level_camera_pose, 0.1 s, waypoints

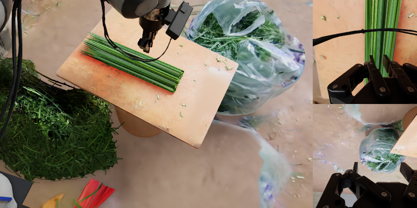R 505 459 215, 14 88 46, -96 2 26, 87. L 56 748 591, 0 100 0, -39 1 -92, 24. Camera 854, 10 89 45, 99 -11 0
R626615304514588546404502526087 L514687398500600500461501408024

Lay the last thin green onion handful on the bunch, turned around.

L523670393500600499460499409068
